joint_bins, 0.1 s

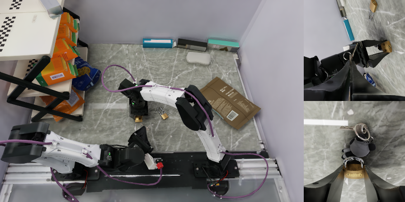R joints 52 127 97 -53 8 50, 264 39 18, 18 2 -98, 3 -100 -1, 37. L joints -92 73 27 13 -46 73, 136 12 140, 71 -60 -37, -20 33 -92, 2. Camera -202 26 943, 51 -5 -86, -3 -100 4

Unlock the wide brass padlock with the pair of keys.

128 126 131 124 128 128 0 128 129 128 128 128 128 0
